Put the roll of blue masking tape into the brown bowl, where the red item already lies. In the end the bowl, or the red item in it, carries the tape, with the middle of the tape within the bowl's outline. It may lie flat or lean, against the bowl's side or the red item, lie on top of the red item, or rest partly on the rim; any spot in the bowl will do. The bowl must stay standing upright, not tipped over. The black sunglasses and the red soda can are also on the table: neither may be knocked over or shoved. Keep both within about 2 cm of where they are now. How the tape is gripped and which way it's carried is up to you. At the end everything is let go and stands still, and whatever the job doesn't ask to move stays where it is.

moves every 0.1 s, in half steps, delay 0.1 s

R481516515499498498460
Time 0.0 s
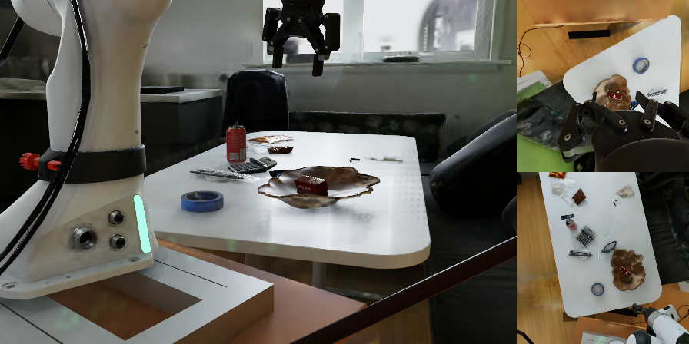C513 R512505466493599515428485568088e431399384

R463532532498496496460
R445548546497496495460
R438558554499498494469
R438560557500498496478
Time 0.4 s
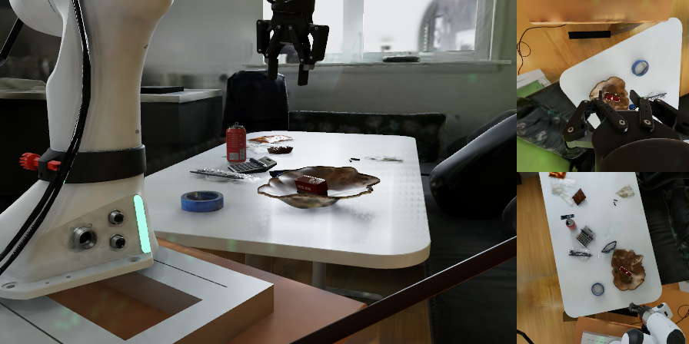C513 R506510471494599513425487565058e432398385

R439560556502500495487
R441560555502500495500
R441558555
R441560555500500496500
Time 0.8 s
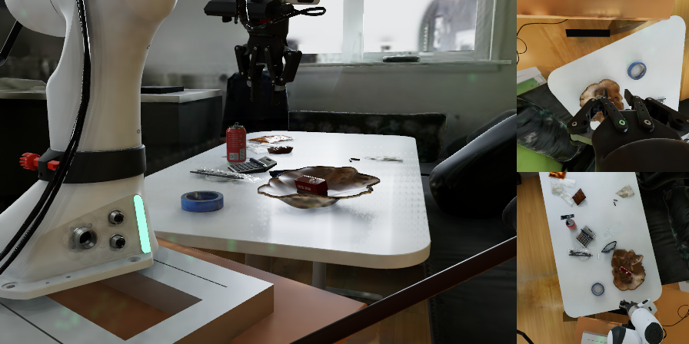C513 R496519479496599512423490563044e435397390

R441560555
R441560555500500496500
R441562555
R441562555500500496500
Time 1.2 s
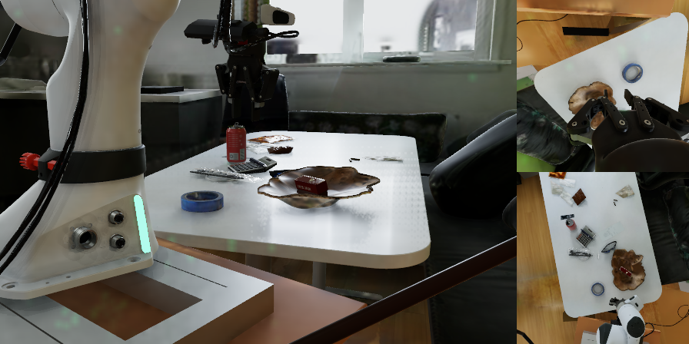C513 R487527486498599511421492561044e438396397

R441562555
R441564555501500497500
R442564557501500497500
R443564558501500497500
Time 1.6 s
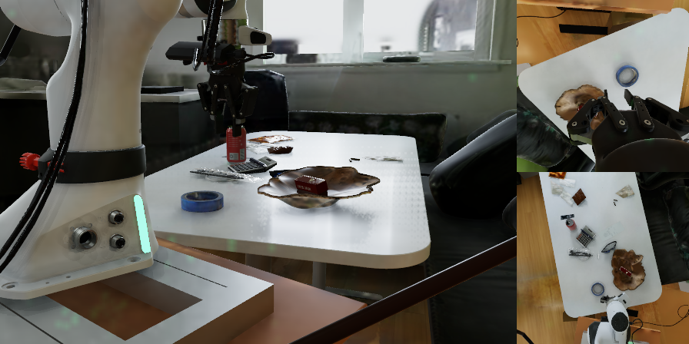C513 R478536493500599510420494559044e442396407

R445564562501500497500
R446566564500500496500
R446566564500498496500
R446568564
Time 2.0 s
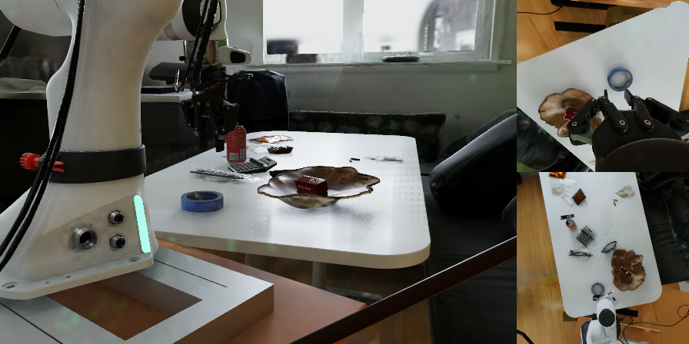C513 R469545500502600509419496558044e446397420

R449568562499498498500
R455564556
R463552550499500498500
R471544543
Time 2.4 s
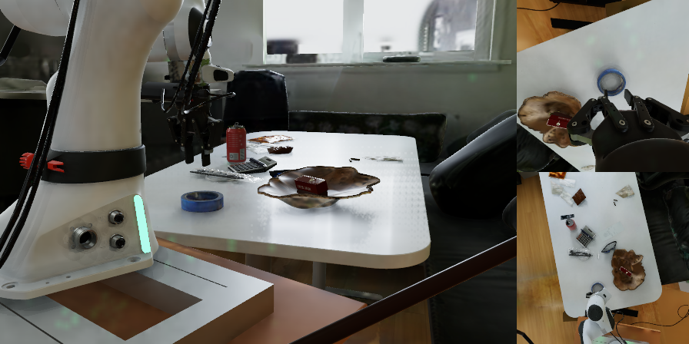C513 R461554506503600508417498556044e450401431

R479536537
R483530532504502498500
R488526527
R490522524503500496500
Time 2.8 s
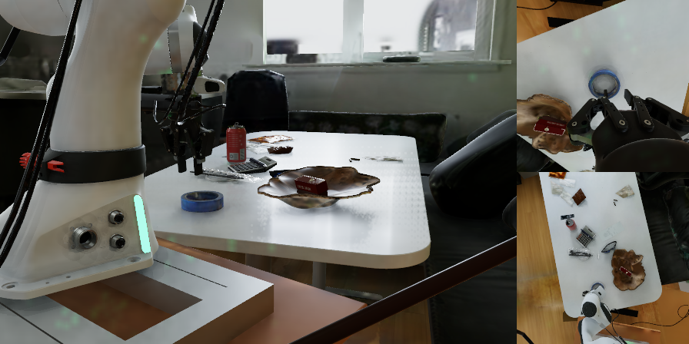C513 R457559510504600507417499556044e452404439

R491518521
R493516520
R493514520
R493514520
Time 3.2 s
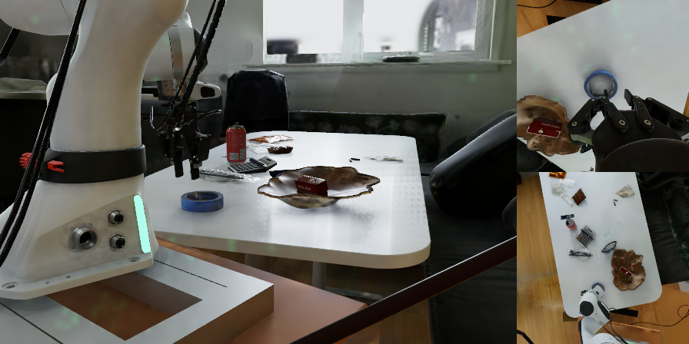C513 R455561512505600507417500555044e452406442

R496510518
R500506513
R502504512
R503502510
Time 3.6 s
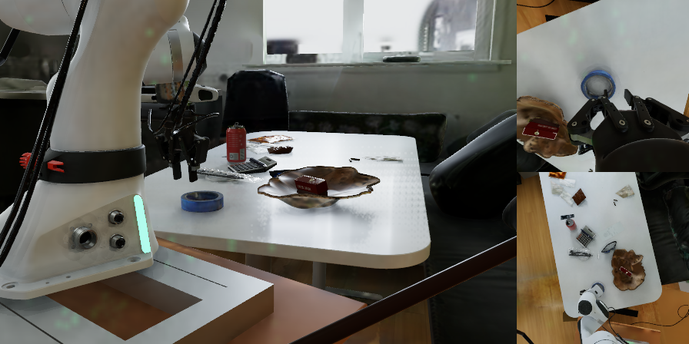C513 R455563513505600507417500555044e452407444

R503500510
R502500508
R503500505
R502500504
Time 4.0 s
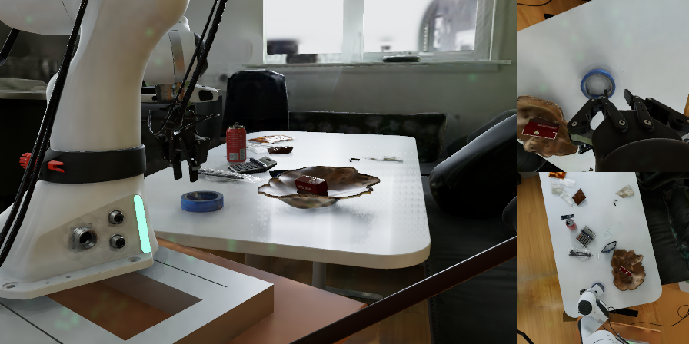C513 R455563513505600508417500556044e452407444

hold
hold
hold
hold
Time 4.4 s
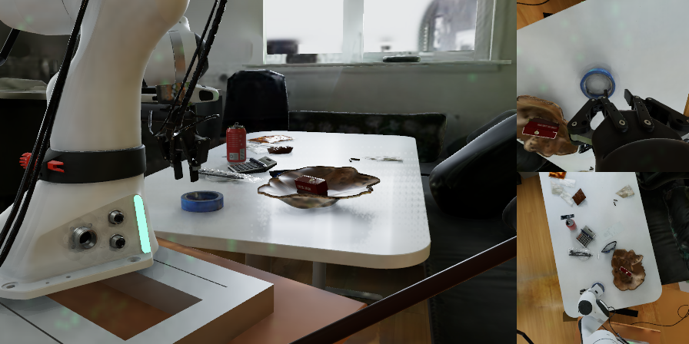C513 R455563514505599508417500556044e452407445

R501516502
R501534502
R501548502
R501556502498498501500
R502552504
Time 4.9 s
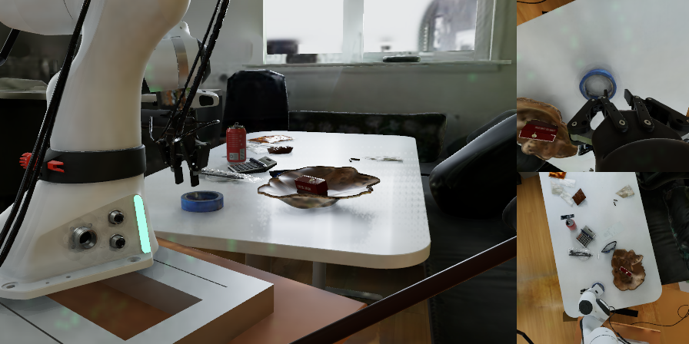C513 R455568513506599509417500556044e452410449

R501546506
R502532508
R501522506
R500512504500500500460
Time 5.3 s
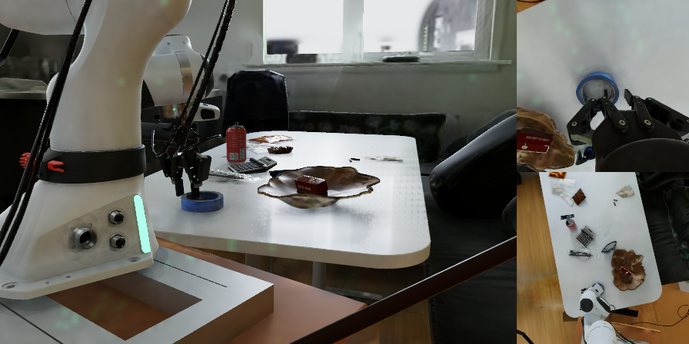C513 R455574514505600508417500555044e453413454

R502504504500500500460
R501500502500500500460
R501498502500500500468
R501498502500500500477
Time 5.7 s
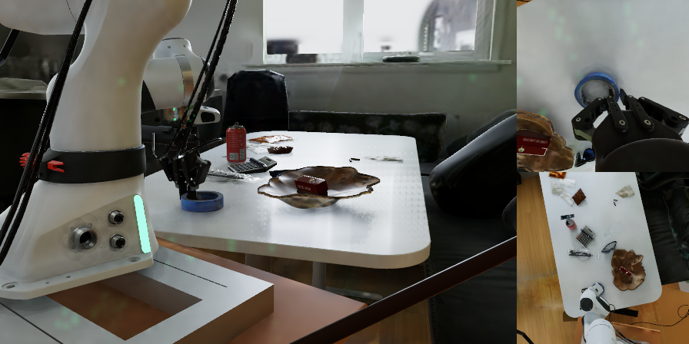C513 R455574514505600508417500555014e453414455

R500498500500500500486
R500498500500500500487
R500498500500500500487
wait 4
R500478500
R500458500
R508422498497500506490
R519390489492500511490
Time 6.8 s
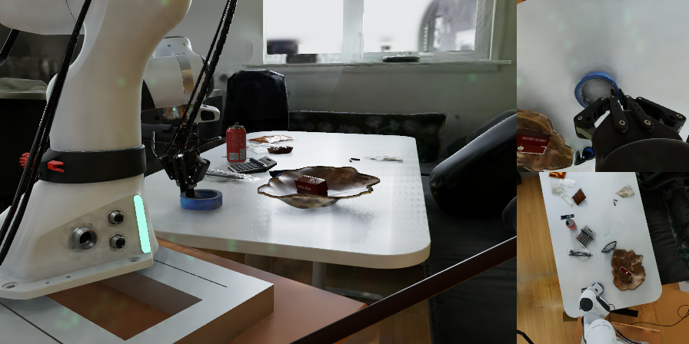C513 R455572516504600509417498556014e454412452

R555374479491498516490
R584372466489496517490
R597404456488494516490
R595438453488494516490
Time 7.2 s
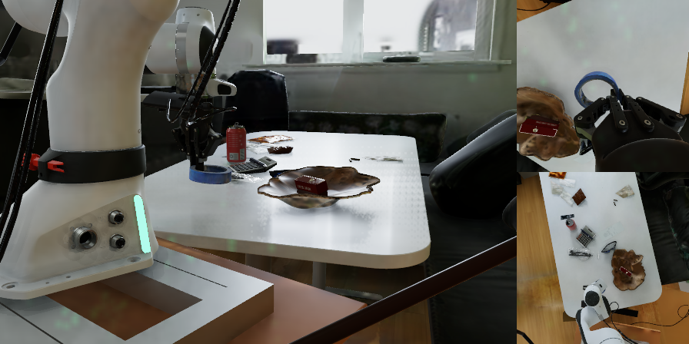C513 R465555517495600505418493557014e458406440

R583466460491494516490
R575484471492494518490
R575490480493494520490
R575494487491496521490
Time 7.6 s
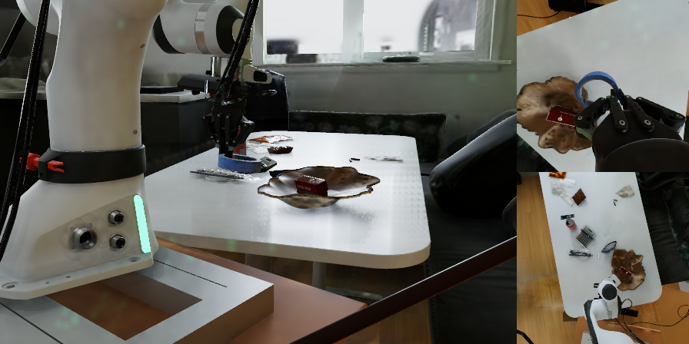C513 R480551511490599501418491557013e461403434

R579500491492496523490
R574506494494496522490
R564508497495496521490
R552510499495496521490
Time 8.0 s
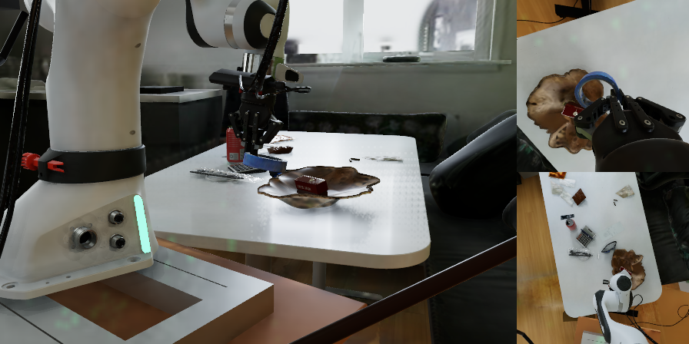C513 R494550509484599497419488557013e466405434

R524506503498496517490
R516510505498496517490
R509512504497496515490
R511512503497496515490
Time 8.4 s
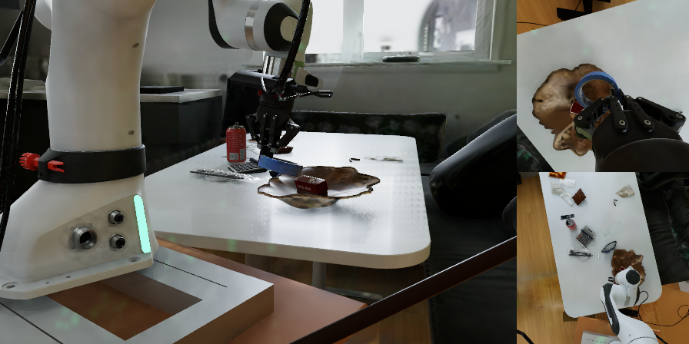C513 R500552508480598495419486558013e472407436

R510512501499496514490
R512510500499496514490
R509510500499496514490
R509508500499496514490
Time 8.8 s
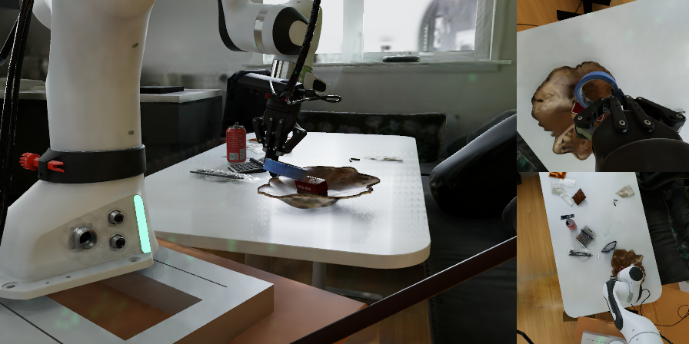C513 R503554508477597494420484558013e475409437

R507508501499496514490
R503506501500496512490
R498502501501496511490
R494500501500496509490
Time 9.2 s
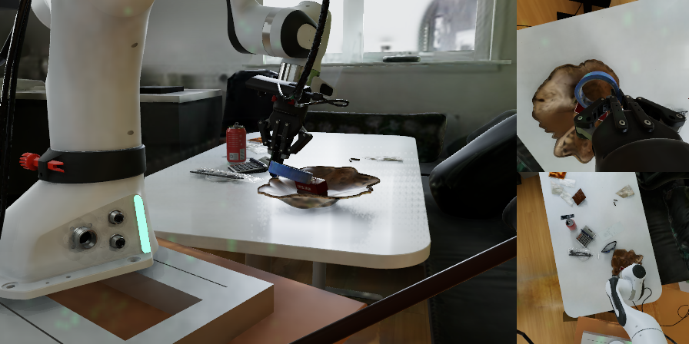C513 R505555508475597494420483558013e477411438

R491498500500496509490
R489496501500496509490
R489496501500496509490
R492498502501498506490
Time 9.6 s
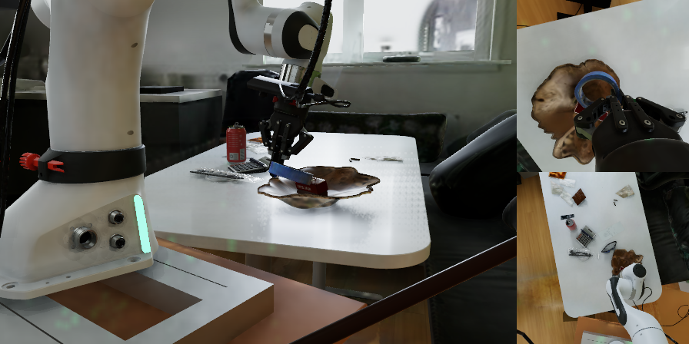C513 R505555508473596493420482557013e477411438

R495498503
R496500500
hold
hold
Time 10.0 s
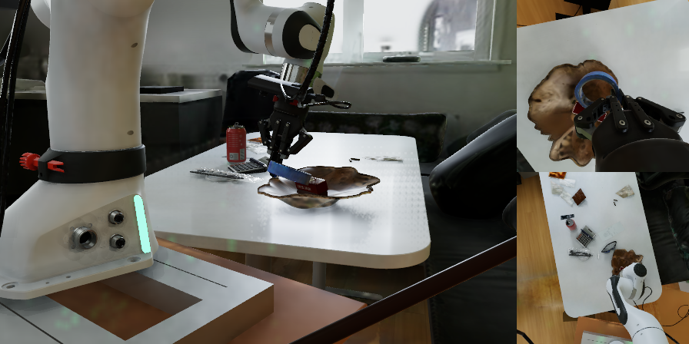C513 R504555508472596493420480557013e478411438

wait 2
R497516499
R496534497
R496544497501502502490
R498548501
